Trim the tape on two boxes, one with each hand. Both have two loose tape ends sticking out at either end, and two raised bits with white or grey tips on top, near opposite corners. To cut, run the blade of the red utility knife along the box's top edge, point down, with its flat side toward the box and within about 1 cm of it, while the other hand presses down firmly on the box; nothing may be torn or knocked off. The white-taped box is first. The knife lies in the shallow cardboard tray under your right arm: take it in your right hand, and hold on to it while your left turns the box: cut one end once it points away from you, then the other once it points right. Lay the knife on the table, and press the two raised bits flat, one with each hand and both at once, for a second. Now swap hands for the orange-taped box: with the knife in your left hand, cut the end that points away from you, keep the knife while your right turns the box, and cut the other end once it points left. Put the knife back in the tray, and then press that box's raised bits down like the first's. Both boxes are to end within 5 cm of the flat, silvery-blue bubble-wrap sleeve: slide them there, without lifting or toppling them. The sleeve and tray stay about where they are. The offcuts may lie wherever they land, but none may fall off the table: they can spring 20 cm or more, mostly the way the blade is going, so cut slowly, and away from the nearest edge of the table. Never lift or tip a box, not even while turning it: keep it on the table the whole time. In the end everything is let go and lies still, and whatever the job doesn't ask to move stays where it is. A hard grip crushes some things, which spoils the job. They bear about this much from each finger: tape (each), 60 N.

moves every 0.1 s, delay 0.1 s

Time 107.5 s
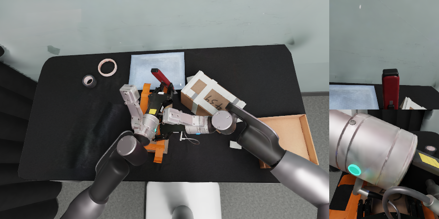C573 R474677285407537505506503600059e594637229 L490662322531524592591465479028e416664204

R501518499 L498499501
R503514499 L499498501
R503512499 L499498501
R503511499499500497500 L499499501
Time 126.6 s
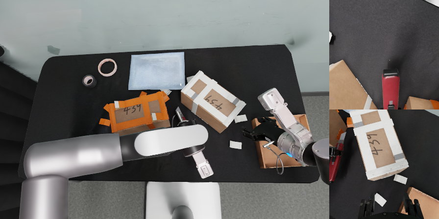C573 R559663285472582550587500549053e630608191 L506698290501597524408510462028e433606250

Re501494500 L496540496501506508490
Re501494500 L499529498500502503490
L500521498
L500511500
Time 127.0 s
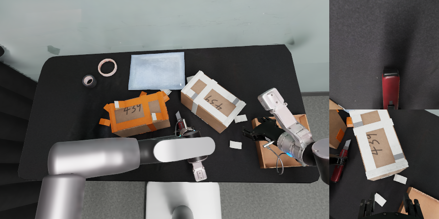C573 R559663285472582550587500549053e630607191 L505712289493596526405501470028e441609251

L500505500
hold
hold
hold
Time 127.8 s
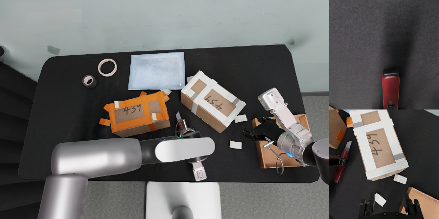C573 R559663285472582550587500549053e630607191 L505714289493596526405501470028e442611250

L500500500500500500521
L500500500500500500518
L500500500500500500505
hold
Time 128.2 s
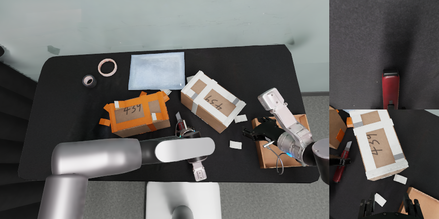C573 R559663285472582550587500549053e630607191 L505714289493596526405501470046e441611250

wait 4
L500487499500498497500
L500475498501496494500
L499467497502489485500
L499466494502484477500
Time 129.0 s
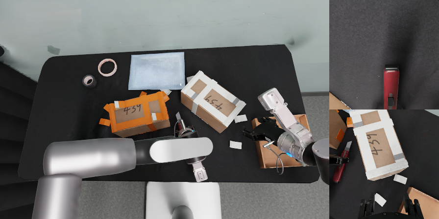C573 R559663285472582550587500549053e630607191 L505708288499596527407508465046e436609250

L495472491501480471500
L494479488500479469500
L491489484498478468500
L490493484497478468500
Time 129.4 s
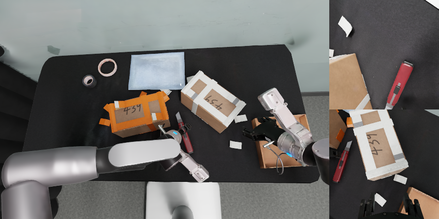C573 R559663285472582550587500549053e630607191 L504698286530590532431543442046e412613243

L487497485496478468505
L486499486495478469505
L483502485494478469506
L483502485494478469500
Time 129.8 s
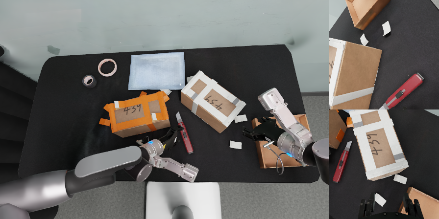C573 R559663285472582550587500549053e630607191 L501695282557571541478562425051e392625225

R489502498497501502500 L480505486493478469505
R479505496494501505500 L479505486492478469500
R458508494490500507500 L475507487491478470505
R445511492487501508500e485511540 L475506488490478471500
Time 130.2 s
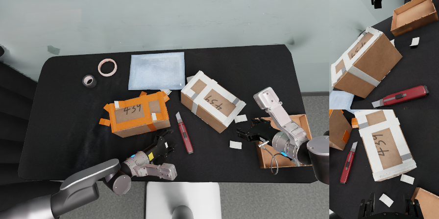C573 R553665284469584545588508547053e628609196 L494694278569546556530552420056e381631205

R436516492488501507500e479512547 L472508489490477472505
R439520494490502504500 L471508490490477471500
R440529495492501501500 L469509490489477472506
R442536497493502498500 L467509492488476473500
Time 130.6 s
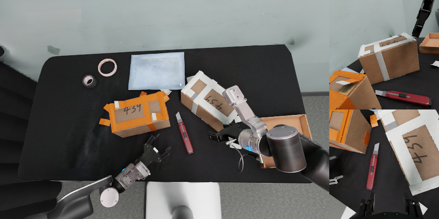C573 R530672282463587533588522541053e620615213 L483694275564525573571518432061e378632194

R449545499495503495500 L466507493488476473506
R454551501498503492500 L465507494488475474500
R464557504501504488500 L462507496488473476505e501507483
R470559505503504486500 L462506497488473477500e502507484
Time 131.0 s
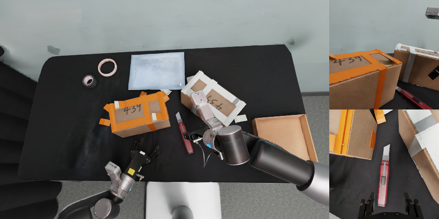C573 R512690285473591532593516534053e604624229 L468696274542519589590477463067e378634188

R481548503503503488500 L463504501489471477500
R489536500502502491500 L462504505490470479500
R496518501501501495500 L475504507492476484500
R498507499 L486505509495482489500
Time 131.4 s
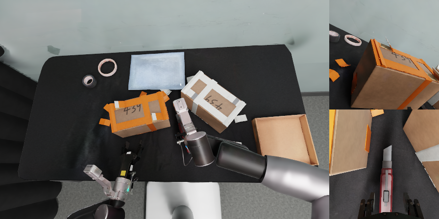C573 R506706287488593536595501530053e589632235 L452699276509526596585448506069e379638184

Re498494504 L496502506498491494500
Re499494504 L500501502499497498500
hold
hold
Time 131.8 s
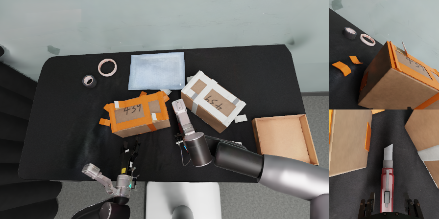C573 R506707286489593536595500530053e588631236 L450700277499529596579442519069e382642185

hold
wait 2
R500509500 L498499509
R501518500 L496499518
R501521498 L491497524500505500500
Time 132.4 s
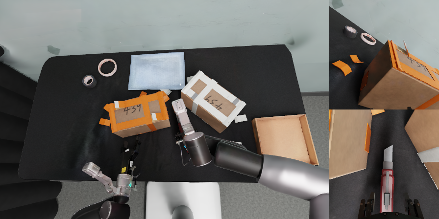C573 R506709287489592536595500530053e588632236 L450701279499530595579442519069e381641185

R501518498 L489497523499511500500
R500511499500500500460 L481496524498516502500
R500505499500500500460 L480496526496520501500
R499501498500500500460e499494503 L478495529496522502500
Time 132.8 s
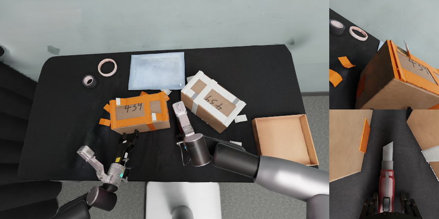C573 R506715287489593536595500530034e587634236 L448702287519535592580441506069e377632187

R500501499500500500473e499493504 L477494531496523502500
R500501499500500500473 L479494530496520502500
R500500499499500500473 L481493529498516502500
R502487497500497503490 L488494520500508501500
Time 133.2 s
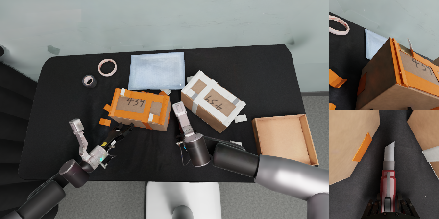C573 R506715287489592536595500530028e588632236 L443702296547543577579441484069e373623189

R504475495500493507490 L493495511
R516456491502487512490 L499496504
R526443487503483515490 L500497502
R539442485503483514490 L500497502
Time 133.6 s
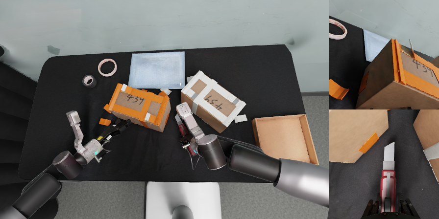C573 R508703282472590533589511544028e600626231 L441701299549543576579442481069e374623190

R545447486503485512490 L500497502
R552456488504487508490 L500497502
R555462489504489506490 L500498502
R560469491503492503490 L500498501
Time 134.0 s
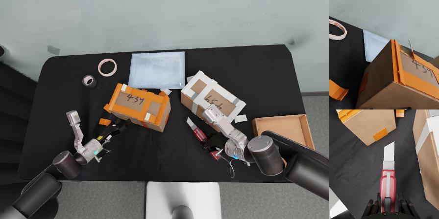C573 R525685275451583528573521565028e621613211 L441701299550543576579442481069e374623190

R564474494503493500490 L500499501
R567481497503494498490
R570487499503496497490
R573497503502498495490
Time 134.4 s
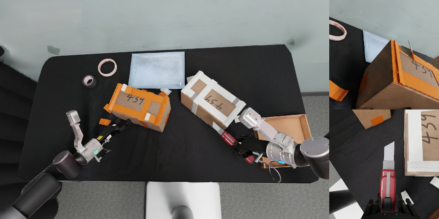C573 R551676271449582524564518574028e630604191 L441700300550543576579442481069e374623190

R573504504502499493490
R571514506501500492490
R569520507501501492490
R565530508500501492490
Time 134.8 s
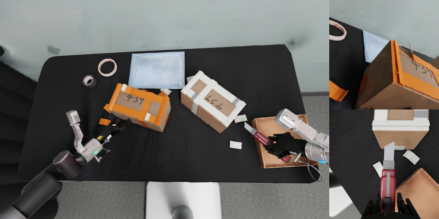C573 R580679272458587525564509576028e631602181 L441700300550543576579442481069e374623190

R562538508499501492490
R550549508499501493490
R540556507499501494490
R523553503499501495490
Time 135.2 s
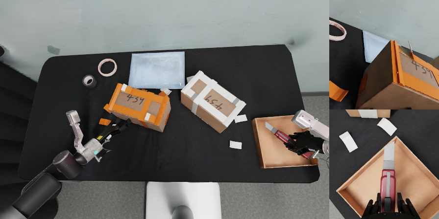C573 R603696275468591526565501576028e631603184 L441700300550542576579442481069e374623190

R511546501499501497490
R501531499e497515510
R500521498e498513506
R498510500
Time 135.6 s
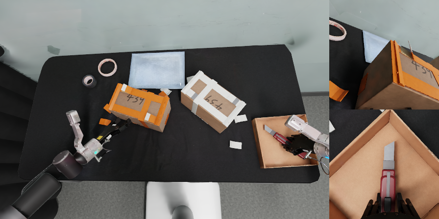C573 R608712275473593525566499575028e630608190 L441700300550542576579442481069e374623190

R498503500
R498498502
R498498502
R498498502
R498498502
R498499501
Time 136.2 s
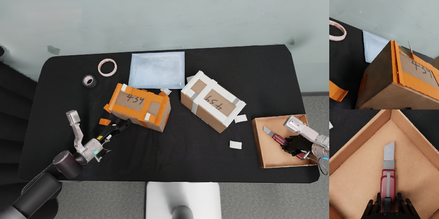C573 R608714275473593525566499575028e630609190 L441700300550542576579442481069e374623190

hold
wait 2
R500500500500499500520 L497491493501501501500
R500500500500499500520 L495482485502503502500
R500500500500500500518 L492471481504507505500
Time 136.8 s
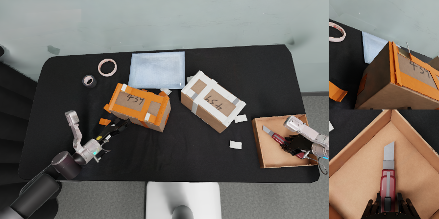C573 R608713276472593525566499575036e630609190 L441697299550541576579443479069e373621189

L491468479505510507500
R497486500 L492466486507512509487
R493472501500499501500 L493467492508513510487
R476455507503497502500 L496468501509514511476
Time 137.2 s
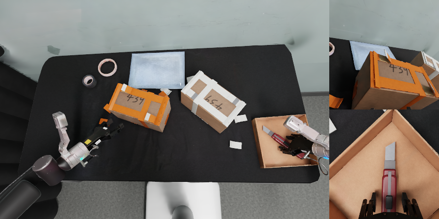C573 R607711275472593524566500575047e630608190 L438684293557539572580453462063e370610184

R463447510504497503500 L497470507509515512483
R448448512505496505500 L499474516509515513475
R443453513505496505500 L500477524508515514483
R437461512505495505492 L506481531507515513475
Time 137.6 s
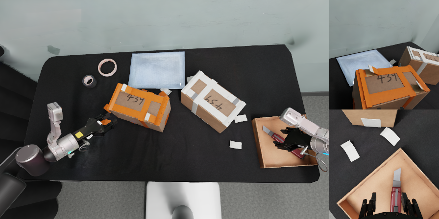C573 R592692279467590527563500577047e630605187 L438673296566542563575473439035e370609185

R433464512505495505492 L507483537506514513482
R431469511505495506487 L510489541504513513476
R430471511505495506491 L511492544503513512484
R429476510504496506488 L514497544501512511493
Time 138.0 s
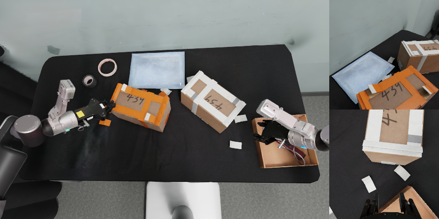C573 R566679284459586531559500580035e629607194 L442668310569551551563492423004e375618199

R427478509504496506492 L513502544499510510500
R426481508505496506489e483522534 L512506536498508509500
R426484507505496507492e479525535 L508509528498506508500
R424488505503496508488 L504507514498503504500
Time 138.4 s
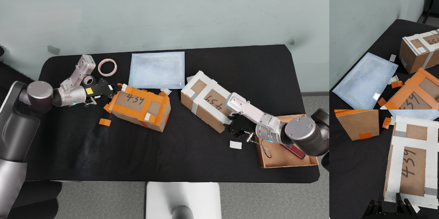C573 R538671289451580535557498582022e624612207 L447669325568561541552500414000e385622218

R425491505503496507492 L501503505
R425492506504497507491 L498503500
R425495505504497507494 L499504499
R425498504503497507490 L499504499
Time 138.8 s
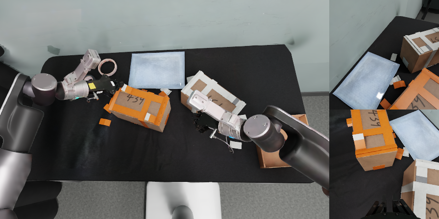C573 R509668293443573537553499585008e612622221 L448670327567562539550500413000e388621223

R425500504503498508494 L499503499
R427505503503498507500 L499502499
R429509501502498506500 L499502499
R451515500501498504500 L499508500
